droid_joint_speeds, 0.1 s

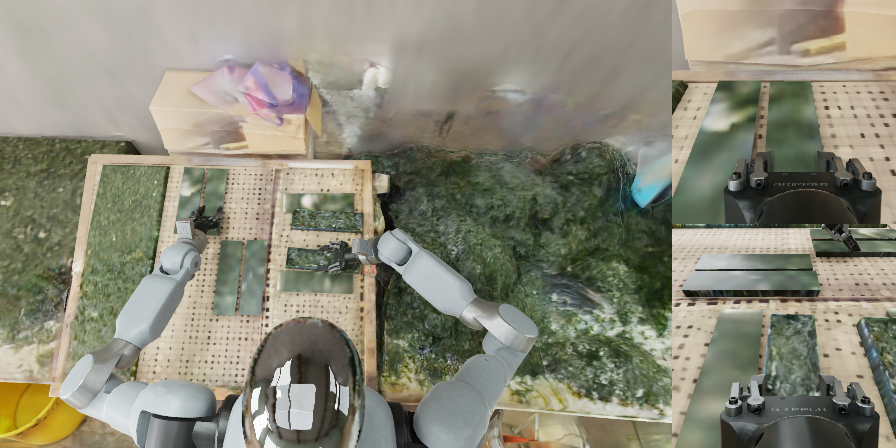R joints -10 54 -42 84 22 -12 -43, 545 31 117, 20 75 -63, 95 0 30, 57. L joints 49 -37 -5 -87 -62 19 -14, 704 389 161, 93 -2 -38, -1 -100 3, 52. Camera -104 -26 1269, 57 0 -82, 4 -100 2

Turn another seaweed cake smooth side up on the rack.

[0.00, 0.00, 0.00, 0.00, 0.00, 0.00, 0.00, 0.44, 0.00, 0.00, 0.00, 0.00, 0.00, 0.00, 0.00, 0.65]
